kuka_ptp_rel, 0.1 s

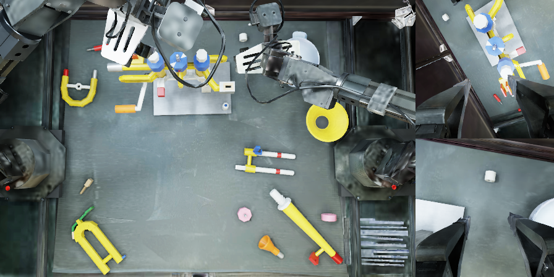R joints -32 5 25 -33 38 68, 282 -139 106, 50 17 -85, 24 -97 -5, 47. L joints 31 15 -41 -4 101 53, 227 74 348, 7 -26 -96, -91 39 -17, 48. Camera 1 -5 857, 8 -2 -100, 0 -100 2

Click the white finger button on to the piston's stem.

R: PTP_REL {A1 -0.50, A2 2.12, A3 -1.80, A4 0.15, A5 0.53, A6 0.15}
L: PTP_REL {A1 0.05, A2 0.05, A3 -0.10, A4 -0.01, A5 0.02, A6 0.04}
L: GRIP(48.7)
